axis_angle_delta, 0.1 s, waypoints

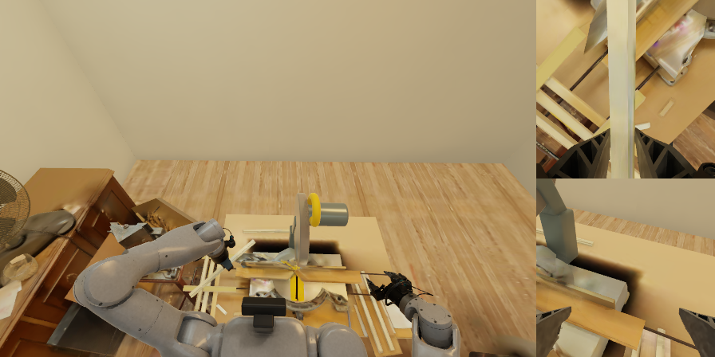R 249 -419 299, 76 25 -60, 33 -94 2, 78. L 288 187 267, -1 -7 -100, -72 -70 5, 16. Camera -80 -26 1239, 66 4 -75, 3 -100 -2

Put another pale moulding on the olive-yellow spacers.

left position: 0.6 0.2 0.2; rotation: 0.21 -0.30 0.93 1.6; gripper: 0.0
